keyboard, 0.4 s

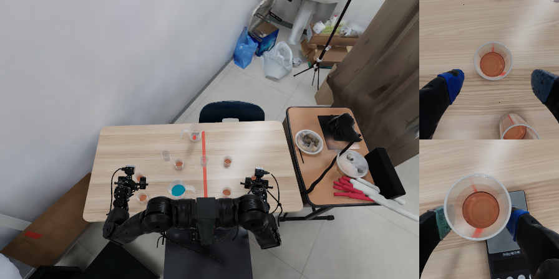R 271 1200 437, 9 76 64, 99 0 -14, 49. L -367 1171 432, 3 77 64, 100 0 -5, 70. Camera 1276, 2 87 50, 100 -2 0

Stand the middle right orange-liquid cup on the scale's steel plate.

R> d17 f6 s4 x2
